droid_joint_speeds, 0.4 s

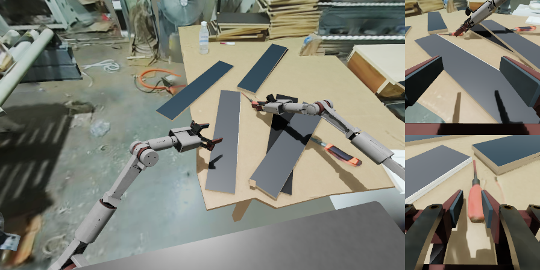R joints 140 -44 -140 -68 68 33 -7, 786 -434 19, 78 25 -57, 30 -95 0, 27. L joints -100 -102 136 -97 -23 49 25, 580 -158 104, 36 -85 -39, -92 -39 -1, 78. Torso joints 542. Base. Head -12 52. Camera 113 -11 696, 61 -13 -78, -20 -98 0

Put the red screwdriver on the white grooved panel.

[-0.01, 0.02, 0.03, -0.08, -0.05, 0.07, 0.06, 1.00, 0.00, 0.00, 0.00, 0.00, 0.00, 0.00, 0.00, 0.00, 0.000, 0.000, 0.000, 0.000, 0.00, 0.00]
